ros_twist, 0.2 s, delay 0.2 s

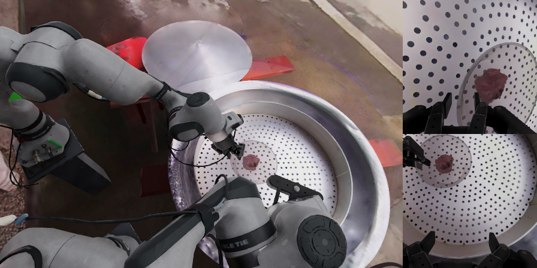R 436 -522 246, 23 11 -97, 42 -91 0, 89. L 552 -292 89, 23 -40 -89, 44 -77 46, 41. Camera 227 -464 902, 31 37 -88, 77 -64 0

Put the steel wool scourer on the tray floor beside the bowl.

right_twist: {linear: {x: 0.000, y: 0.002, z: 0.000}, angular: {x: 0.00, y: 0.00, z: 0.00}}
right_gripper: {position: 0.089}
left_twist: {linear: {x: -0.032, y: 0.068, z: 0.126}, angular: {x: 0.00, y: 0.00, z: 0.00}}
left_gripper: {position: 0.040}
